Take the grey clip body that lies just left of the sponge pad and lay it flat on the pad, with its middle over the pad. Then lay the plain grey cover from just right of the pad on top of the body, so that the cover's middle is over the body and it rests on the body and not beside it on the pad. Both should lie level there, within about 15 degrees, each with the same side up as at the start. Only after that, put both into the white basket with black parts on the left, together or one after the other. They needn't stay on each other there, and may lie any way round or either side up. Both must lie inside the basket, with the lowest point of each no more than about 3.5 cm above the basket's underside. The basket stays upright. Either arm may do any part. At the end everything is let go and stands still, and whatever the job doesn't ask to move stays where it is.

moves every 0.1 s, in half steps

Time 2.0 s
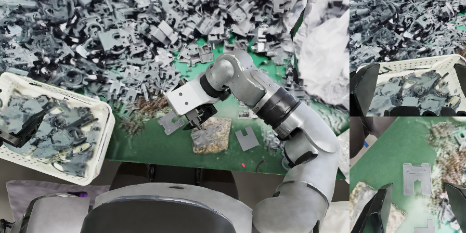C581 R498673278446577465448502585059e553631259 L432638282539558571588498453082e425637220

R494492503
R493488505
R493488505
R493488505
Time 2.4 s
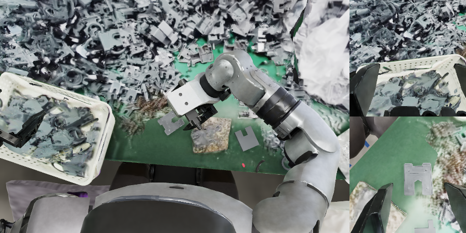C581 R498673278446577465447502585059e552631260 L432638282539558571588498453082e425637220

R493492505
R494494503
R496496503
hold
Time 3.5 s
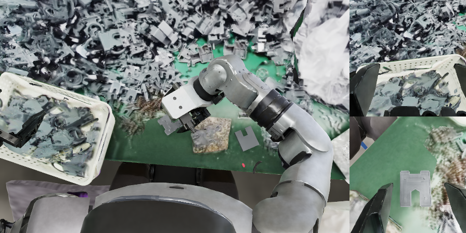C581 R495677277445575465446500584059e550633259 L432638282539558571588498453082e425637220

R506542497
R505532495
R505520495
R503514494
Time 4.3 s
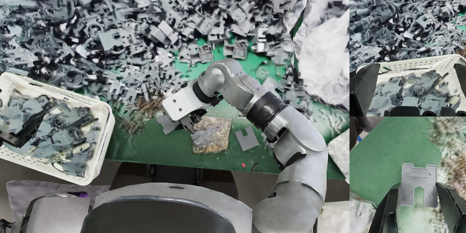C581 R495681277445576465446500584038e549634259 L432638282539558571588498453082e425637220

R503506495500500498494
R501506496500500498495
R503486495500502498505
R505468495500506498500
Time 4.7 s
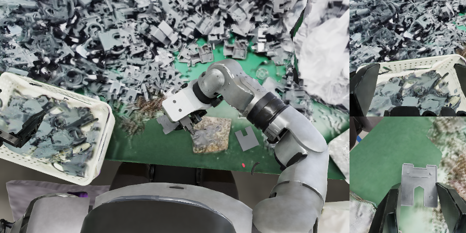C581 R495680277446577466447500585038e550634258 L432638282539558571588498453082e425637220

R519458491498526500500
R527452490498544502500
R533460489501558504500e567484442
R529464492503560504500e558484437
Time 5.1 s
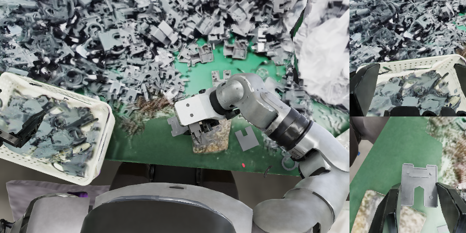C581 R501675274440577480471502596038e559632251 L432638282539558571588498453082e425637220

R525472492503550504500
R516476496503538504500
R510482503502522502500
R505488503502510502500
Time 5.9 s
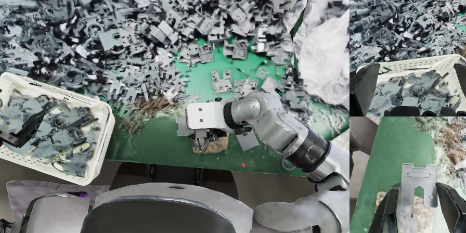C581 R504673273436577495492500600038e564631243 L432638282539558571588498453082e425637220

R500496500
hold
hold
hold
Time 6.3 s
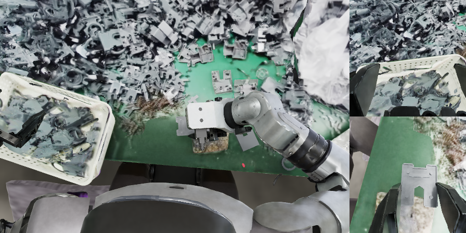C581 R504672273436577495493500600038e565631242 L432638282539558571588498453082e425637220

hold
R510502497500514500500
R519504493500526500500
R533504489500546500500
R539500490502558500500
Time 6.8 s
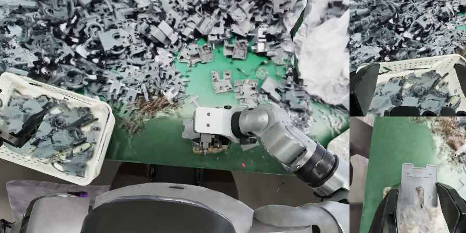C581 R509674271436577506512502599038e566631235 L432638282539558571588498453082e425637220

R543500490502564500500
R542498494504562499500
R534504499506550499500
R527510502506538499500
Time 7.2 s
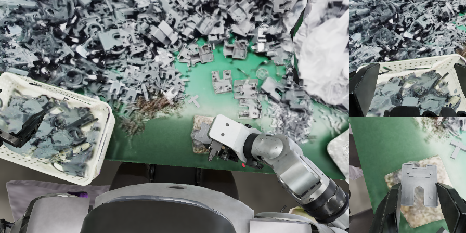C581 R516675268443577528546502589038e567631222 L432638282539558571588498453082e425637220

R511514505504520499500
R502520502502506500500
R500516502502500500518
R498512498500500500518
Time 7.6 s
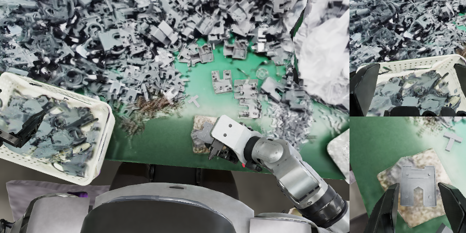C581 R517677269445577532551501586049e566632219 L432638282539558571588498453082e425637220

R495504497500500500511
R497504494
R497504494
R497504494
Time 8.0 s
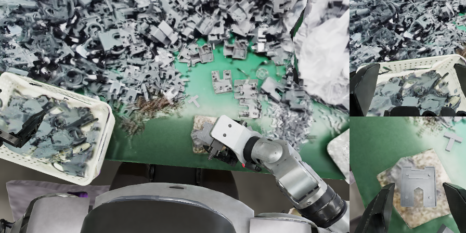C581 R517677269445577532551501586055e566632219 L432638282539558571588498453082e425637220

R497502496
R500482498
R502460500500502502500
R522454499503522506500
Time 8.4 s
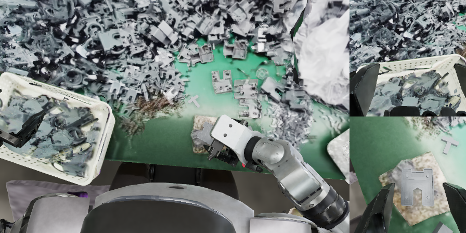C581 R517674269445576534553500585055e566631217 L432638282539558571588498453082e425637220

R540462496505540509500
R560478498512560510500
R570486508518568512500
R570490512521566509500
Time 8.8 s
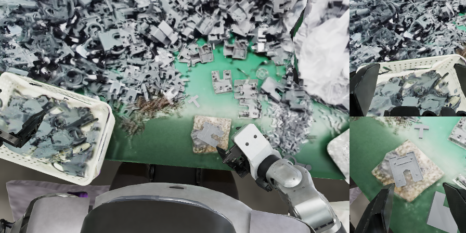C581 R526671267455571554579503561055e561628202 L432638282539558571588498453082e425637220

R571492514521562505500
R558496508514548502500
R547498506512536502500
R527500502506520501500
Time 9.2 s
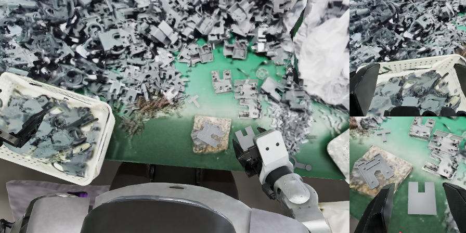C581 R535671268471565570593501537055e554628193 L432638282539558571588498453082e425637220

R514502498502508500500
R504500497
R502502498
R501502496
R501502496
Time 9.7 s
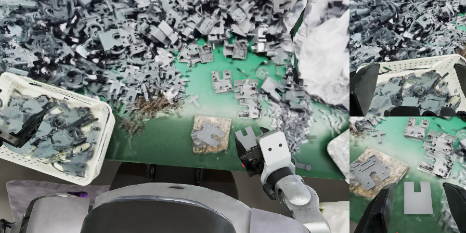C581 R536671268473564572594501535055e553628193 L432638282539558571588498453082e425637220

R502502498
hold
hold
R501520496
R503540494500498500500
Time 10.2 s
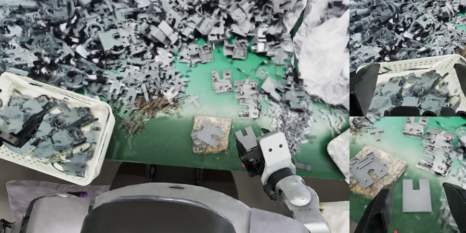C581 R537673268474565571594500535055e553628193 L432638282539558571588498453082e425637220

R503548495
R498544498
R496532499
R496522499
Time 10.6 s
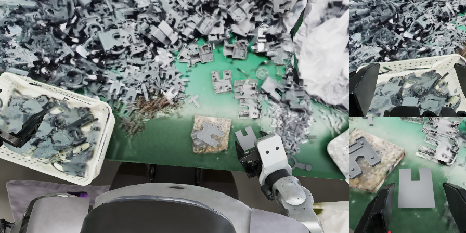C581 R538679267474565571594500535055e552630193 L432638282539558571588498453082e425637220

R496512501500498502474
R494504501502498502475
R494502501502498502486
R494500501500500502492
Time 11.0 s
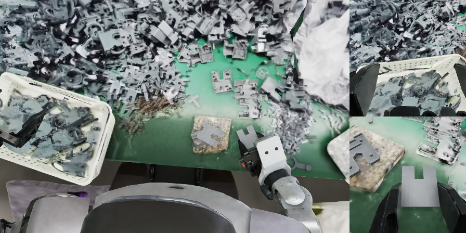C581 R538680268473564572593499536038e552630194 L432638282539558571588498453082e425637220

R496500499500500502492
R496500499500500502492
R494482501500494502490
R494462499500490502490
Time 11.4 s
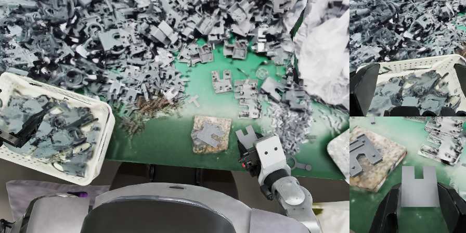C581 R537679267471564571593500538038e553630194 L432638282539558571588498453082e425637220

R490452501500470500490
R486452504500454502490
R484464504500444502490
R484468504502446502490
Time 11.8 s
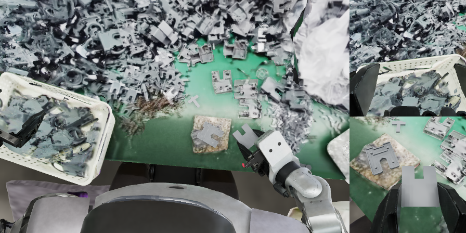C581 R534672267453565560578500562038e560625197 L432638282539558571588498453082e425637220

R488480504502456502490
R492484503500466502490
R498490502500482502490
R500494502500492500490
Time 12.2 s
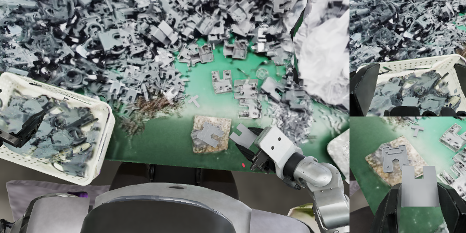C581 R533670267442565549565500576038e564624202 L432638282539558571588498453082e425637220

R503496504
R505496505
R505498505
R505498505
R505498505
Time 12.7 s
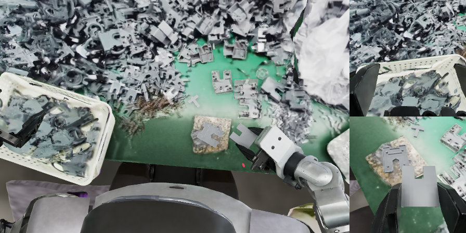C581 R533670267442565549565500576038e564624202 L432638282539558571588498453082e425637220

R502498502
hold
hold
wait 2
R478502503500494500490
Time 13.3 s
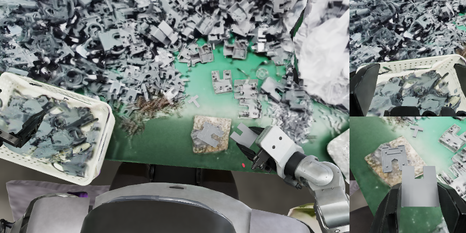C581 R533670267442565549565500576038e564624202 L432638282539558571588498453082e425637220

R454506504500488500490
R430512504500482500490 L524506497498512500500
R421518501500480498490 L548512493496524503500
R433522497498484500490 L587520488495546505500e494488489
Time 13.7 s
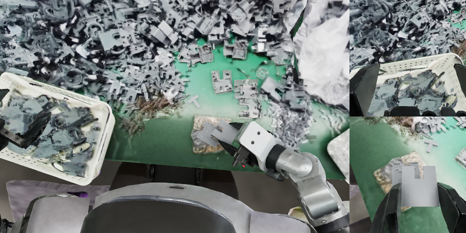C581 R523671269437564545558500582038e564628207 L435639282542559569586498449082e426637220

R451526495496486501490 L613526482493560507500e487484496
R473530494498492498490 L625528481493566507500
R489532495 L625528481493564509500
R495522495500500498516 L628532478493566511500
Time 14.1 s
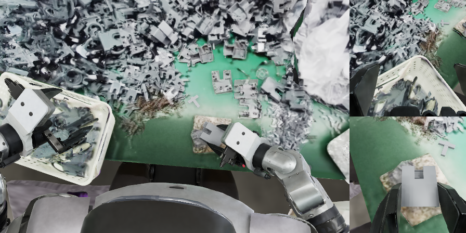C581 R518675268435565540553501585040e563632210 L456644279561566545559500419082e423634224

R496508501500500500516 L634536473491570511500
R494502501500498500512 L631536470491568507500
R496502499 L619534471493560505500
R498482498 L601538470491550505500
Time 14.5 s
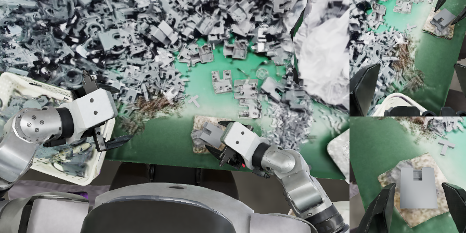C581 R518676269435565541553500585053e563632210 L475648277568570522527503404082e418628237

R502462498 L589542469489548510500
R524448499500492502500 L587548470490548514495e544504611
R544450500500486502500 L587550472492548515495e562508612
R575458504502480502500 L595562471493554521494
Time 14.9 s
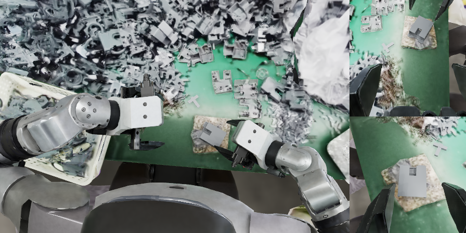C581 R523669268434566536548501588053e567627210 L495655273567574496493502400077e427629260

R594466507502476502500 L603566473497558523500
R604470508502476502500 L600570478501560524494
R604470510504476501500 L596570479505558522495
R584476508504480501500 L575556487506546517500
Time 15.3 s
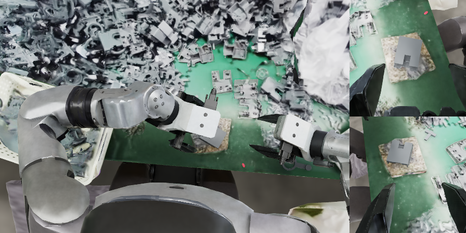C581 R539664269428565525534501594053e570622213 L513665268553581474458499409070e446630275

R565482505502486502500 L558540496508536511500
R539488503502492502500 L529520506507518505500
R521492503 L515504506506510501500
R509494505 L507492507
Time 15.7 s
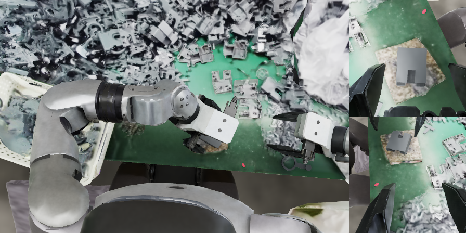C581 R545663268426564522529501596053e571622215 L517671267546584470449497414070e454629277

R505494505 L507488507
R505494505 L509488507
R503494506 L509488507
R503494506 L507490505
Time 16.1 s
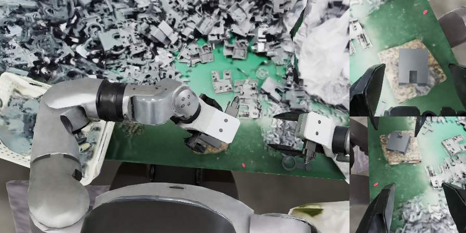C581 R546663269426564522529500596053e571622215 L518670268546584470448498415070e455629278

R503496504 L505494503
L504496501
L502496502
hold
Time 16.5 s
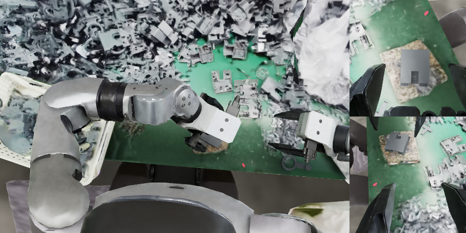C581 R546663269426564523529500596053e571622215 L518669268546584471448499415070e455629278

hold
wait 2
L502522498
L505542495500502500500
L503554495
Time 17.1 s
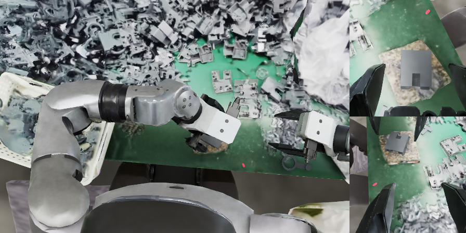C581 R546663269426564523529500596053e571622215 L519673268546584471447500415070e455630277

L500554498
L498540498
L498528498
L497516496
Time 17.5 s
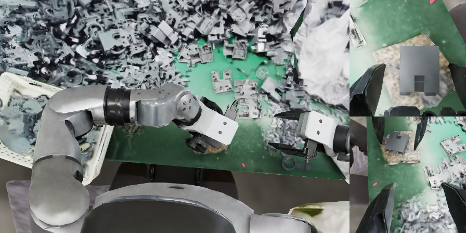C581 R546663269426564523529500596053e571622215 L519678268546584471447500415070e455632276

L499510496
L499508494498502500460
L497506496498500500460
L497506494498500500473
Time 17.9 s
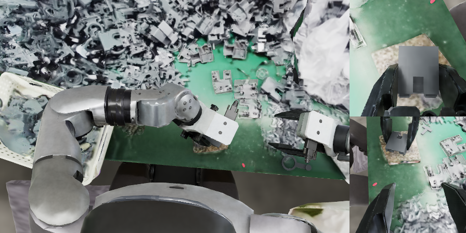C581 R546663269426564523529500596053e571622215 L519679268547584471447500415038e455632275

L497506494498500502490
L497504496498500502490
L497504496498500502490
L496478499
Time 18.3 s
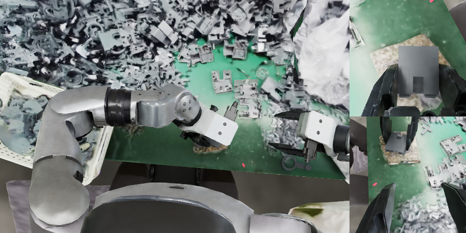C581 R546663269426564523529500596053e571622215 L519679268546584471447500415038e455632276

L494452499
L471434498500498498490
L448434501499494496490
L439448498499494496490
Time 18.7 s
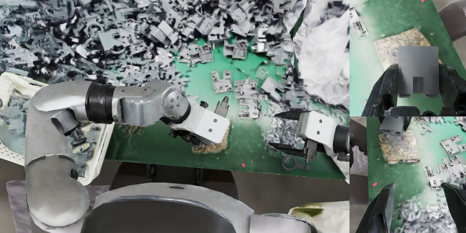C581 R546663269426564523529500596053e571622215 L512670268546584473449500414038e449629276

L446458491
L471474492
L491484495
L504492497
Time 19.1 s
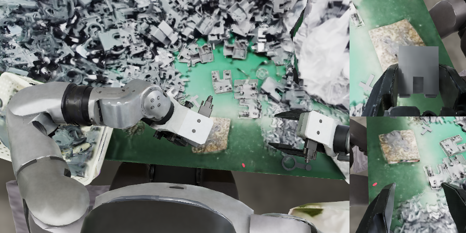C581 R546663269426564523529500596053e571622215 L506667268547584473450500413038e443626275

L502496500
L502496500
L502496500
hold
hold
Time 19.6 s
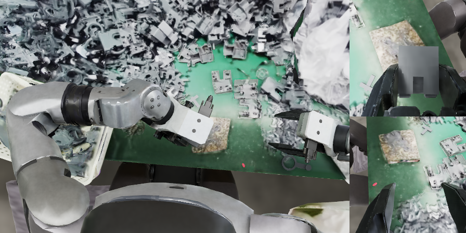C581 R546663269426564523529500596053e571622215 L507666268547584472450500413038e442626275

hold
hold
L477492497500496500490
L455484494500494500490
L420472491500490500490
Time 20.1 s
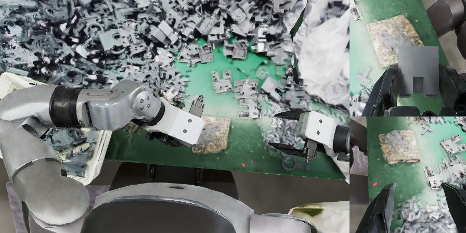C581 R546663269426564523529500596053e571622215 L501665267548584474453499412038e436624272

L403462485500490500490
L391458483500490500490
L392454481499494496490
L407460485501498494490
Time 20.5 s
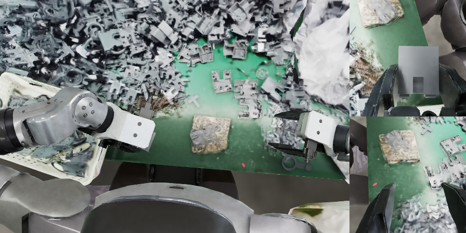C581 R546663269426564523529500596053e571622215 L479659265547585477461497408038e420611257

L419464495503498494490
L428472504503500490490
L419480513503498492490
L410488519503498492490
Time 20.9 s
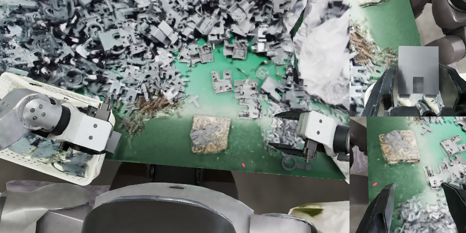C581 R546662269426564523529500596053e571622215 L464655265550584479462499408038e418593244

L394496521499494496490
L396508521500492498490
L399516516498492500490
L432546507498494502490
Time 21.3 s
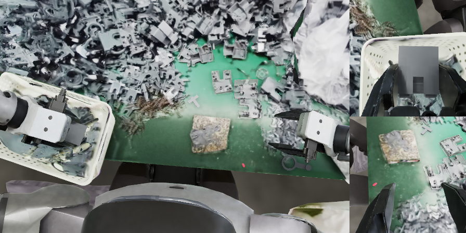C581 R546662269426564523529500596053e571622215 L449656269553583480464501407038e418592243

L460570500498494502490
L485590494499496504490
L491598493497496508490
L493586493497496508490
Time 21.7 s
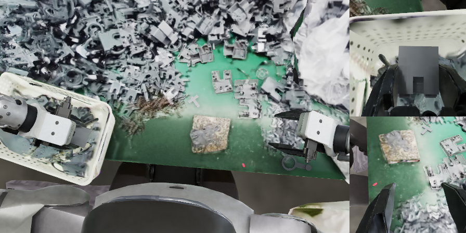C581 R546662269426564523529500596053e571622215 L450670268555581480464501407038e416602246

L483568494497496510490
L479550495497496510490
L481540495497496508490
L483524494497496506518
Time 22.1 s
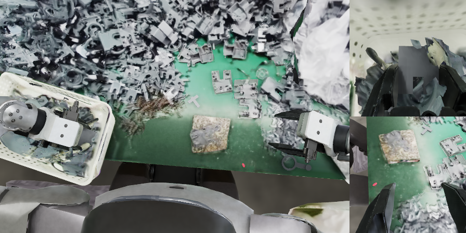C581 R546662269426564523529500596053e571622215 L449678268553582480464501407040e415609247

L485514492497496506518
L487508494497498505512
L487508492497498505500e499504492
L487508492497498505500
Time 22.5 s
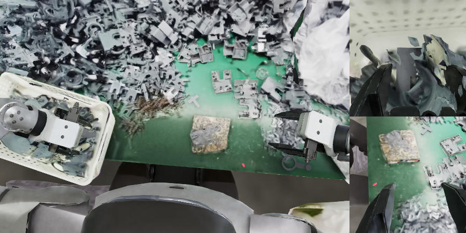C581 R546662269426564523529500596053e571622215 L449679267553582480465500407054e415609247

L488504500
L491502505
L494484497
L495466495
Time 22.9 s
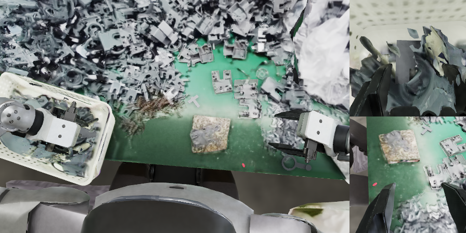C581 R546662269426564523529500596053e571622215 L447677268551584480465499406054e415608246

L497438496
L498420502
L491408505
L493406505499500494500
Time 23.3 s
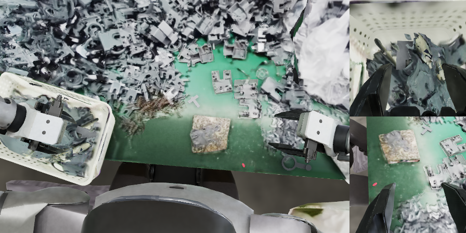C581 R546662269426564523529500596053e571622215 L444664268549585480466498406054e417597244

L493418509501500494500
L495432509501500494500
L501462506501500494500
L501482506
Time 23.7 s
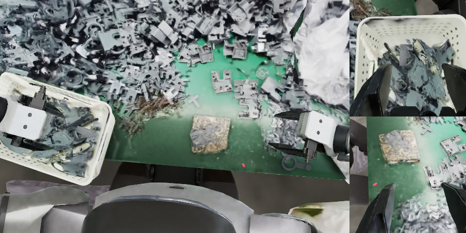C581 R546662269426564523529500596053e571622215 L443654269551584480466499406054e419590243

L503496504
hold
hold
hold
